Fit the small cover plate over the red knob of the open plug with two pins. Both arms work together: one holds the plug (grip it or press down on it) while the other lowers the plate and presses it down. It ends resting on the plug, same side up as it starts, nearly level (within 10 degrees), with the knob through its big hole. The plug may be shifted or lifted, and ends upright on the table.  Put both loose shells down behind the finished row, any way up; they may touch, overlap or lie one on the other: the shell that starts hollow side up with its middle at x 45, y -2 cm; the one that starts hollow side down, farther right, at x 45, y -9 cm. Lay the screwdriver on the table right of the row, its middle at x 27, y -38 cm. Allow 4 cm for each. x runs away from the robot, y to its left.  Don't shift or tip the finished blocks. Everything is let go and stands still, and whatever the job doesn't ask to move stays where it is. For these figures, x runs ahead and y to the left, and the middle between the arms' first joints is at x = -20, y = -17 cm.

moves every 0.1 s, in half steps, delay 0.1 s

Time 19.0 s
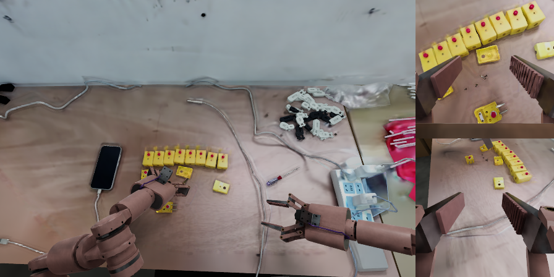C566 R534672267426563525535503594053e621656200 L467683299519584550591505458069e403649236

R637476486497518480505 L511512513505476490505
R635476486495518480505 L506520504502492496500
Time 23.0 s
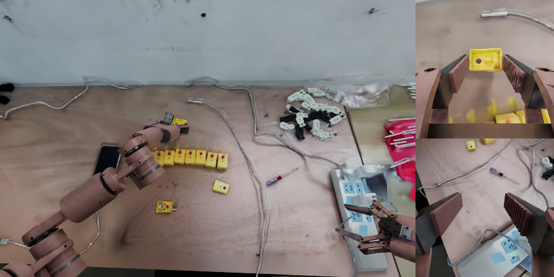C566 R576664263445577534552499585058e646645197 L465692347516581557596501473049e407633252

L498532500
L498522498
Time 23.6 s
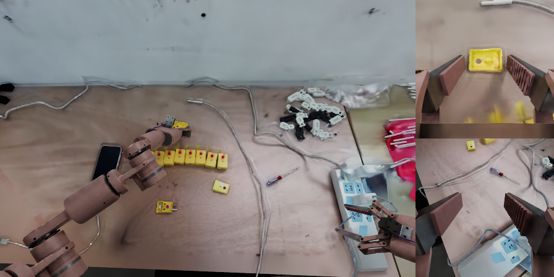C566 R576664263445577534552499585058e646645197 L465697347516581557596500473060e408634251

hold
hold
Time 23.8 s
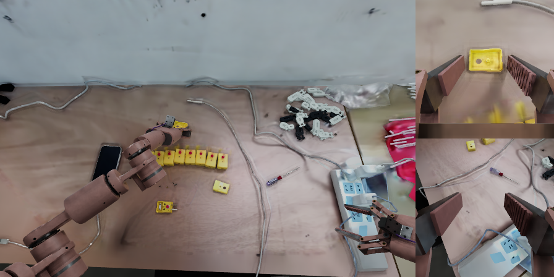C566 R576664263445577534552499585058e646645197 L465697347516581557596500473061e408634251

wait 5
L500478496
L498456494
L510444473
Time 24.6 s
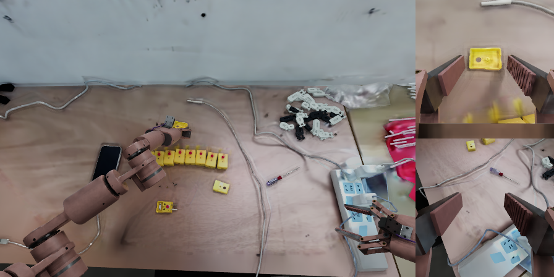C566 R576664263445577534552499585058e646645197 L465695346516581557596500473061e407634251

L521438455
L546460429502502500505
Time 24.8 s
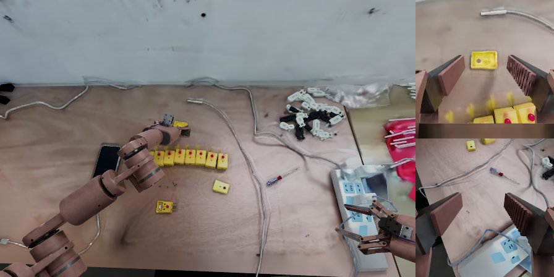C566 R576664263445577534552499585058e646645197 L465688343515581557596501473061e408635251

L562488406502502500505
L570502396502504498506
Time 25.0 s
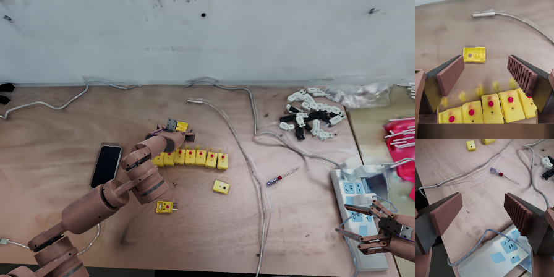C566 R576664263445577534552499585058e646645197 L471684335515580558596501473064e410637248

L568500398
L568502396502504500505
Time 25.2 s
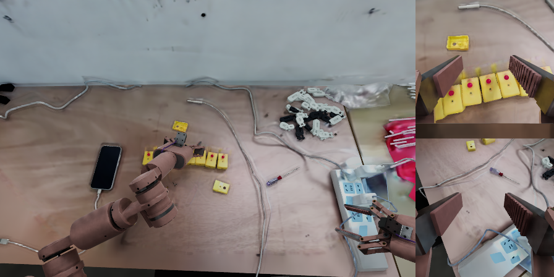C566 R576664263445577534552499585058e646645197 L478684324517580558596501472066e413641242

L570500398
L568500398502502498505
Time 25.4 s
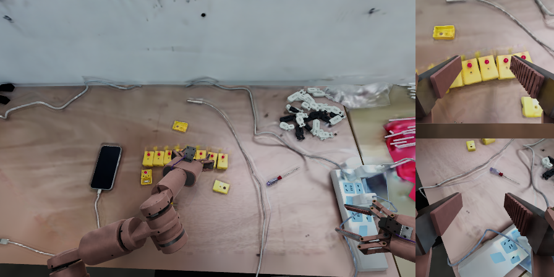C566 R576664263445577534552499585058e646645197 L485684314517579559596501471069e418643237

L568498398502502498500
L557500410e532504466
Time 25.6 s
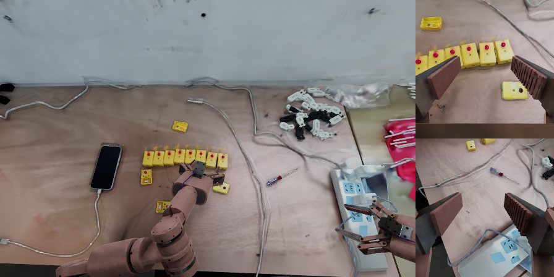C566 R576664263445577534552499585058e646645197 L492684303518578560595501470071e422644232

L548502427502504500500e524500474
L528510458
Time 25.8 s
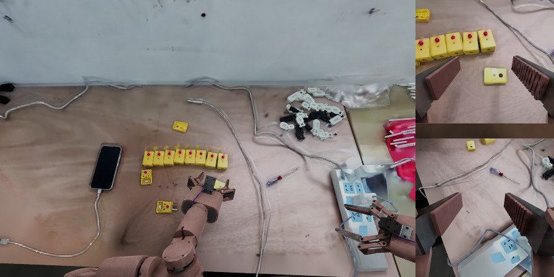C566 R576664263445577534552499585058e646645197 L498683294519578560595500469072e425645228

L513520481
L504512494
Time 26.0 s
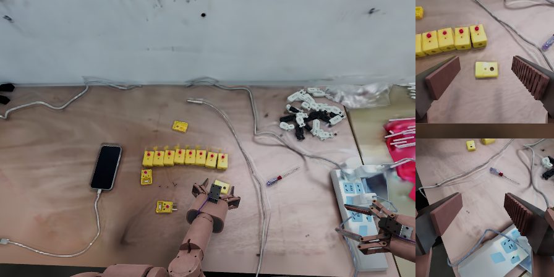C566 R576664263445577534552499585058e646645197 L501685290520577560595501468072e426645227

hold
hold
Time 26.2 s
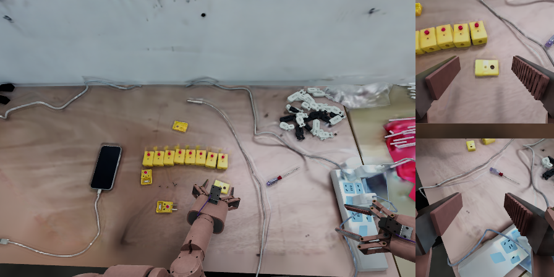C566 R576664263445577534552499585058e646645197 L501686290519578560595501468072e426646226

hold
L504522508500500500493
L509544515500498500493
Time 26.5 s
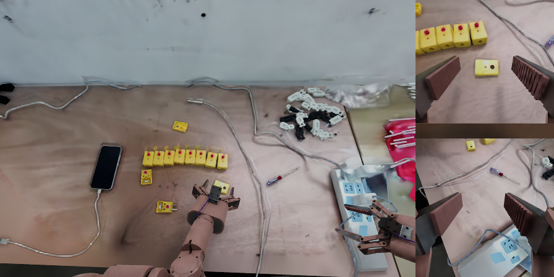C566 R576664263445577534552499585058e646645197 L501687290520577560595501468072e426646226

L503546510500498500493
L500540504
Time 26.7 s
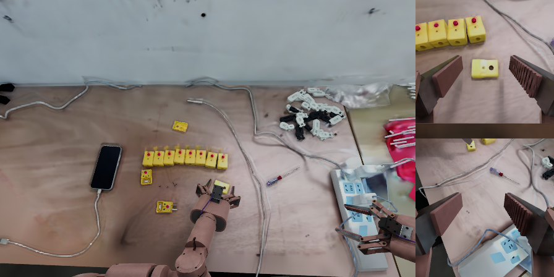C566 R576664263445577534552499585058e646645197 L502691292519577560595501469066e426646226

L500532502
L498522500
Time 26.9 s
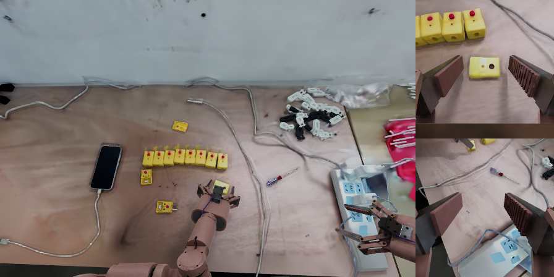C566 R576664263445577534552499585058e646645197 L502695292519577560595500469065e425646226

L498510500500500500475
L500504500500500500475e503504490
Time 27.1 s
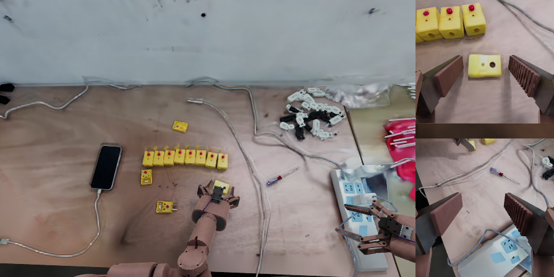C566 R576664263445577534552499585058e646645197 L502697292519577560595500469060e425647226

L500500500500500500484e505502490
L500502498498500500491
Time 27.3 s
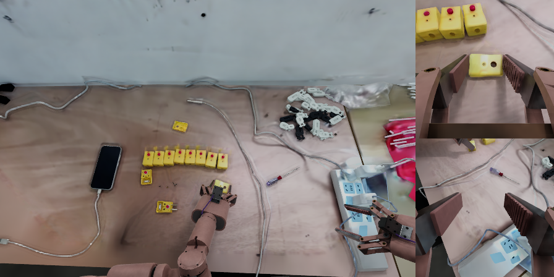C566 R576664263445577534552499585058e646645197 L502697292519577561595500469049e425647225

L500500498498500500491
L500500500500500500491
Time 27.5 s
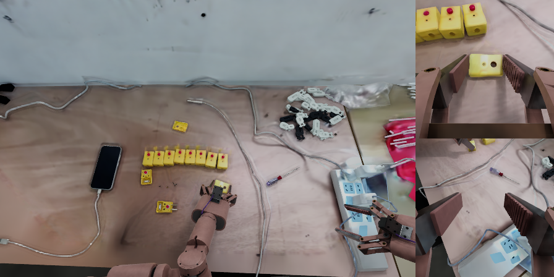C566 R576664263445577534552499585058e646645197 L502697292519577560595500469049e425647225

hold
hold
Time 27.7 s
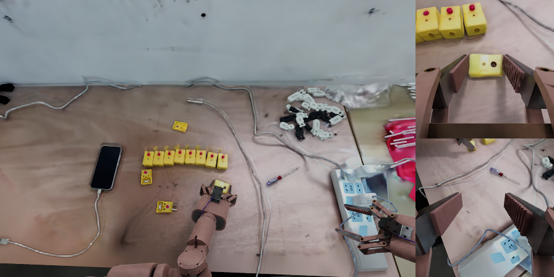C566 R576664263445577534552499585058e646645197 L502697292519577560595501469049e425647225

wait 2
L500476498
L500454494
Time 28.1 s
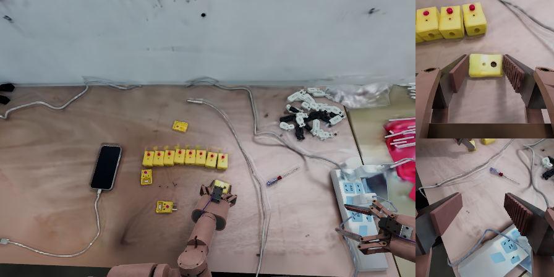C566 R576664263445577534552499585058e646645197 L502697292519578560595501469049e425647225

L495440514
L488434535
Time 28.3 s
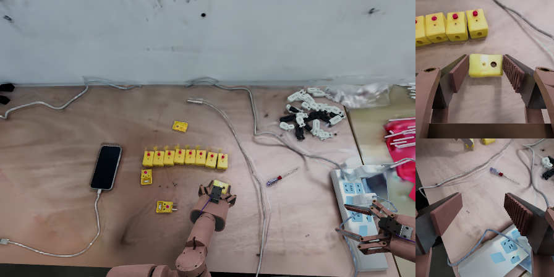C566 R576664263445577534552499585058e646645197 L501692292519578560595501469049e426646225

L474460574500502500490
L466490606500504500490
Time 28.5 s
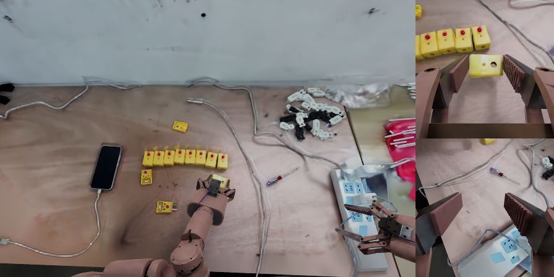C566 R576664263445577534552499585058e646645197 L500686297520578559595500468049e426644229

L459498621
L459498621502502500490
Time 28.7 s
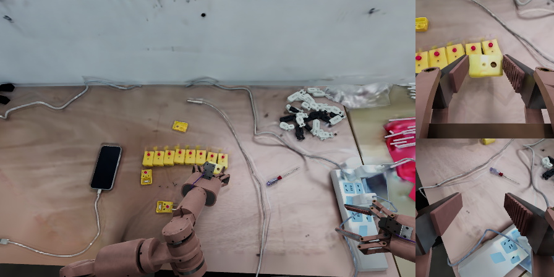C566 R576664263445577534552499585058e646645197 L496686308520578559594500467049e423642234

L459498621e462460570
L459498619500502500490e468452570
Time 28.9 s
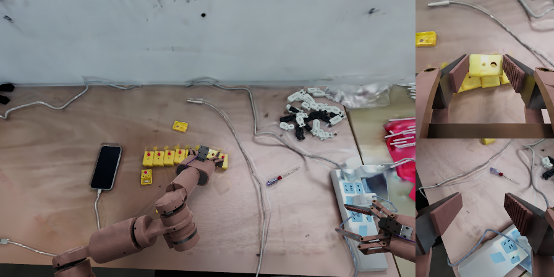C566 R576664263445577534552499585058e646645197 L492686320521578559594500466049e420639241

L459494619502504500490
L461496615
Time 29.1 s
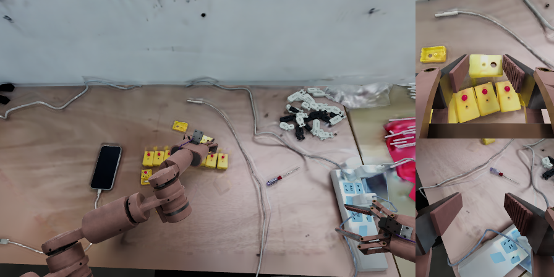C566 R576664263445577534552499585058e646645197 L488686333522578558593500464049e417633248

L471516580
L485534545
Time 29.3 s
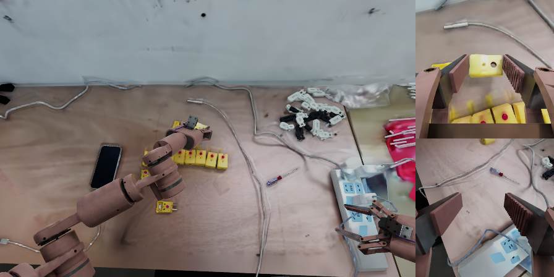C566 R576664263445577534552499585058e646645197 L484687344523578559593500464049e416629252

L493546516
L496544504
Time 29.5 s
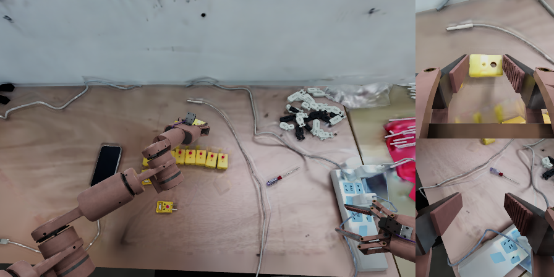C566 R576664263445577534552499585058e646645197 L483692347522578559593501464049e416627254

L500532500
L498522500
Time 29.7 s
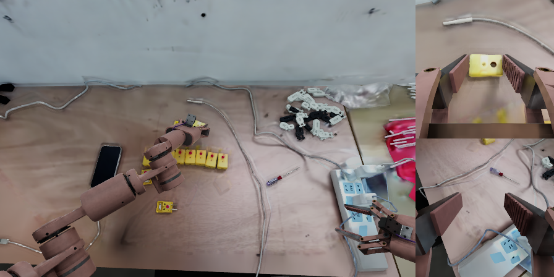C566 R576664263445577534552499585058e646645197 L483695348522578559593500464049e417627253

L500510500500502500514
L500502500500502500514
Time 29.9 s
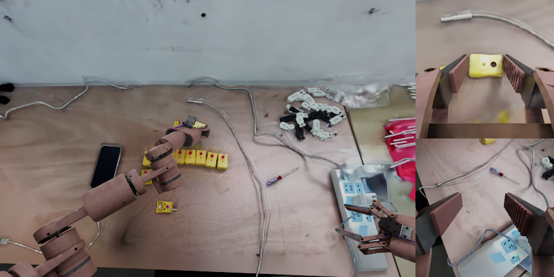C566 R576664263445577534552499585058e646645197 L483697348523578559593500464050e417627253

L500502500500500500511
hold
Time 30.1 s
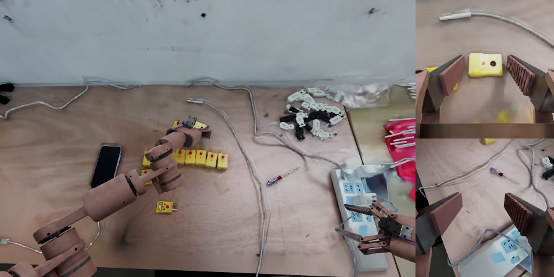C566 R576664263445577534552499585058e646645197 L483697348523578559593500464060e417627253

hold
hold
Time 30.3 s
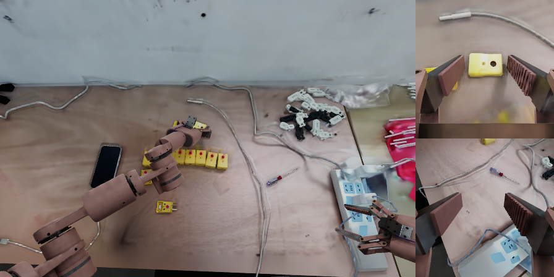C566 R576664263445577534552499585058e646645197 L483697348523578559593500464061e417627253

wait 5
L498474494
L495448490
L493432480500500500512
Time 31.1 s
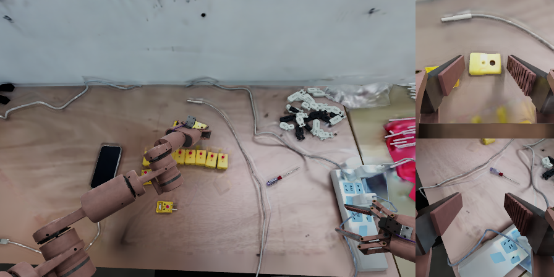C566 R576664263445577534552499585058e646645197 L483694347523578559593500464061e416628253

L488420469500500500512
L490440475500500500512
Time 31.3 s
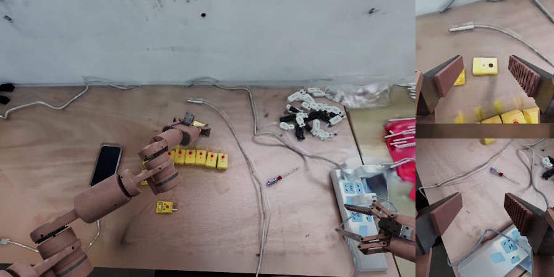C566 R576664263445577534552499585058e646645197 L482685345523578559593500464068e414629253

L495462484500500500506
L497482490
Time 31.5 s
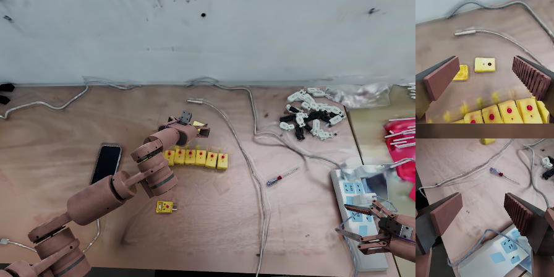C566 R576664263445577534552499585058e646645197 L481680342522578559593500464075e413630253

L500494498
hold
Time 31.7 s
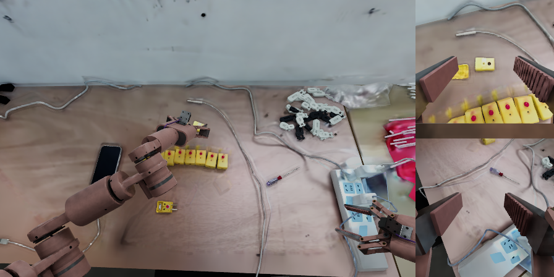C566 R576664263445577534552499585058e646645197 L481678341523578559593500464076e412630253

hold
hold
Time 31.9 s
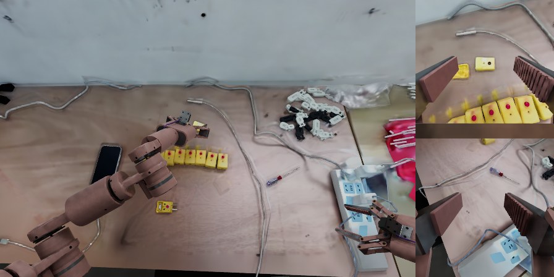C566 R576664263445577534552499585058e646645197 L481678341522578559593500464076e412630253

hold
hold
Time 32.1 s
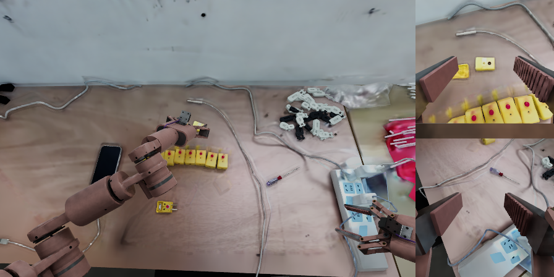C566 R576664263445577534552499585058e646645197 L481678341522578559593500464076e412630253

hold
hold
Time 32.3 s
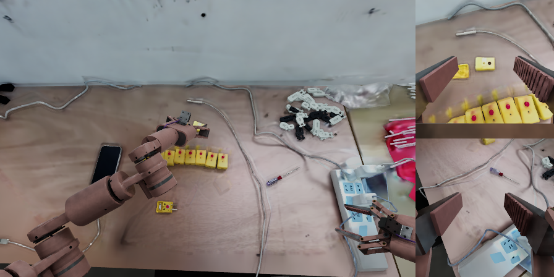C566 R576664263445577534552499585058e646645197 L481678341522578559593500464076e412630253

hold
hold
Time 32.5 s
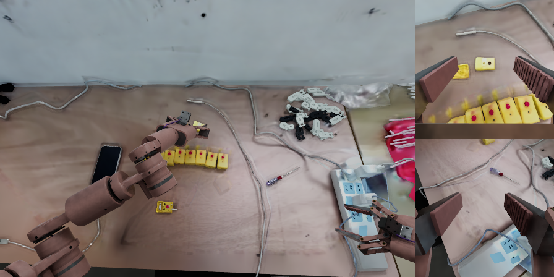C566 R576664263445577534552499585058e646645197 L481678341522578559593500464076e412630253

hold
hold
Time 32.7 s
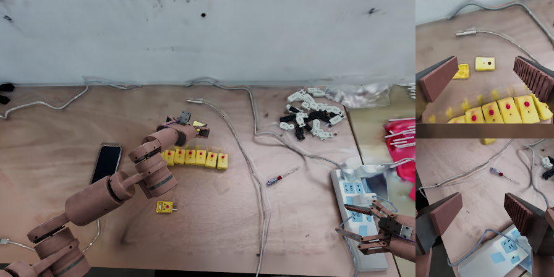C566 R576664263445577534552499585058e646645197 L481678341522578559593500464076e412630253

hold
hold
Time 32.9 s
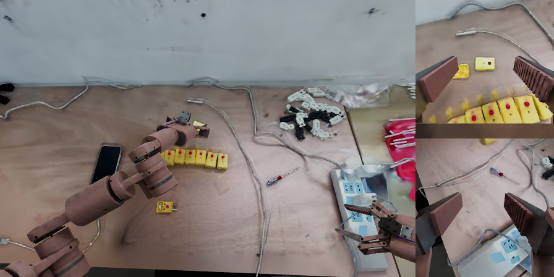C566 R576664263445577534552499585058e646645197 L481678341522578559593500464076e412630253

done
